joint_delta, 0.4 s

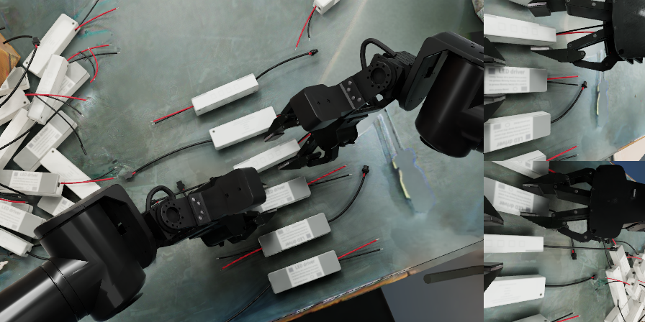R joints -25 -44 51 -95 -11 14 59, 394 -92 40, -7 71 -71, 100 9 0, 39. L joints -53 41 -94 -106 41 26 -19, 333 -37 27, 0 -71 -71, -100 0 0, 31. Camera 221 35 975, 19 -7 -98, -35 -94 0

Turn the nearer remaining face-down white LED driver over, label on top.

R503512506530508479496461 L502497497503495498499515
